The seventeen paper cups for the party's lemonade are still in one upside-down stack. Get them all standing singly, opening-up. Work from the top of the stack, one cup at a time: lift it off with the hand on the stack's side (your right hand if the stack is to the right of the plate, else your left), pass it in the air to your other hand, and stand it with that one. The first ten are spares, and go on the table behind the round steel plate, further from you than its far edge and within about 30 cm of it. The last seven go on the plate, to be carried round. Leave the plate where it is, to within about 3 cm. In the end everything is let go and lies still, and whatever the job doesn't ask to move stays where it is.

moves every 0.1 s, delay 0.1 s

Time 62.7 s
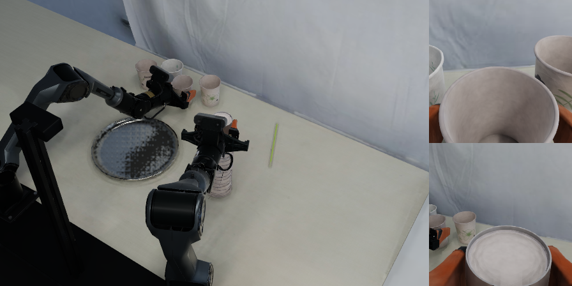C546 R505742497524516596597500476056 L475789584563528573576500434081

R499461498 L482488478
R498461499499500502490 L486479483499500498511
R498461500499500504490 L490471487498501496511
R496473504501501508504 L495461489495501492505
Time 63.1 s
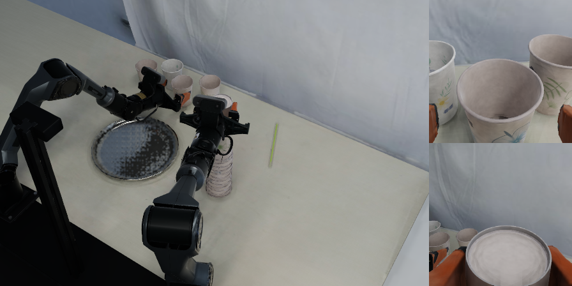C546 R505727498524514596597501476056 L470784578563528572575499434093

R494486508502501511500 L497458488492501490500
R494496510503502512490 L497461488491501490500
R494502512503502512490 L496464484490501490500
R495502513504502512504 L496465481490501490500
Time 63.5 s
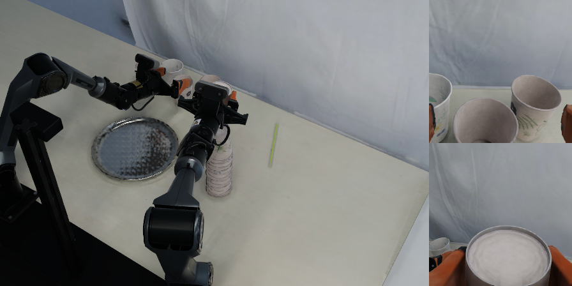C546 R504721501525514596595514473056 L470769575567524570574486434096

R495501513505503512500 L496465479490501490500
R496500509504502509490 L498477483492501494500
R497500508504502510490 L498478481492501494500
R496501510504502511504 L498477477491501493500
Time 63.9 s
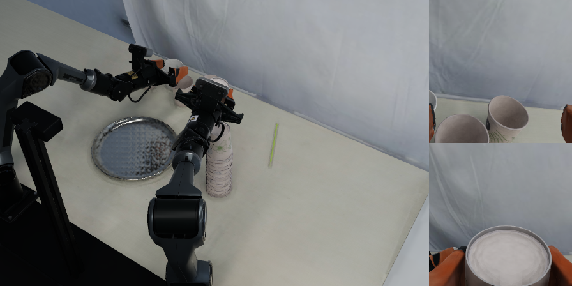C546 R502722505526512596592525472056 L470756571570521568571473435096

R496501512505503513500 L497471473490500491500
R496502509504502510490 L497479480492500493500
R497501508504502510490 L497480479492500493500
R496501510505502511504 L496479476490500492500
